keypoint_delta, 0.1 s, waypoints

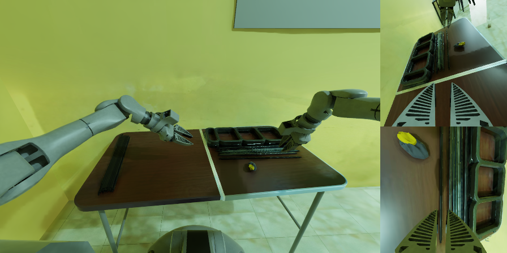R 486 471 662, -1 91 42, -3 -42 91, 20. L -4 409 643, 71 63 31, 3 43 -90, 34. Base. Camera 566, 0 46 89, 100 0 0

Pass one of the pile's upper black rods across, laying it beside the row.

done
